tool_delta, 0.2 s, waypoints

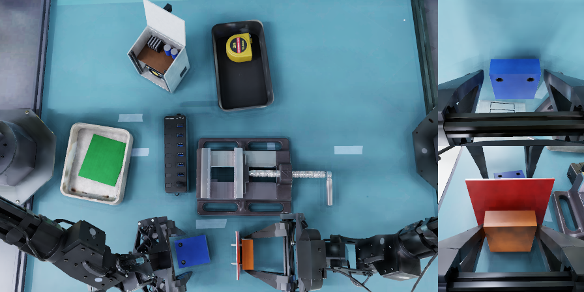R 42 758 -44, -92 38 0, 0 0 100, 54. L -97 782 -46, 39 92 7, -19 1 98, 69. Camera 806, -3 98 22, 100 3 0

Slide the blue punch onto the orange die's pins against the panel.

R500500499500499499486 L499502506498501500501
